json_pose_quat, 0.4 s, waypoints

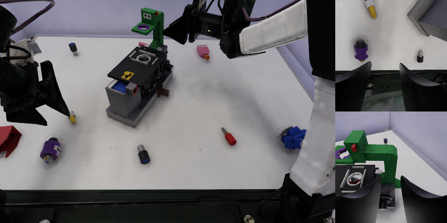R 485 -58 199, 45 89 1, 89 -45 0, 38. L 207 221 132, 38 -19 -91, 23 -93 29, 57. Camera -85 -25 483, 64 -4 -76, -3 -100 3
{"right": {"position": [0.485, -0.058, 0.199], "rotation": [0.374, -0.600, -0.368, -0.604], "gripper": 0.038}, "left": {"position": [0.207, 0.221, 0.132], "rotation": [0.123, 0.966, 0.140, 0.177], "gripper": 0.057}}

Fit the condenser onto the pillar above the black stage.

{"left": {"position": [0.177, 0.260, 0.100], "rotation": [0.021, 0.982, 0.111, 0.152], "gripper": 0.058}}
